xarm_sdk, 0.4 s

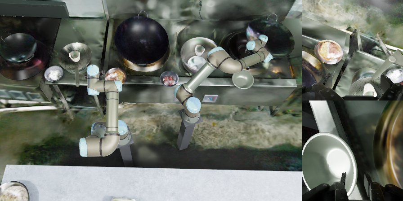R 247 -953 99, -22 25 -94, 70 -64 -33, 36. L 367 367 420, 47 0 -88, -2 100 -1, 88. Camera -858 336 2160, 45 -15 -88, -32 -95 0
right.set_servo_cartesian([246.7, -952.8, 99.2, -160.6, -2.3, 46.9])
right.set_gripper_position(345)
left.set_servo_cartesian([367.5, 367.0, 419.8, -179.6, 27.9, -178.7])
left.set_gripper_position(850)

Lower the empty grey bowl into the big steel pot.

right.set_servo_cartesian([238.7, -957.5, 95.2, -160.4, -2.3, 46.1])
right.set_gripper_position(347)
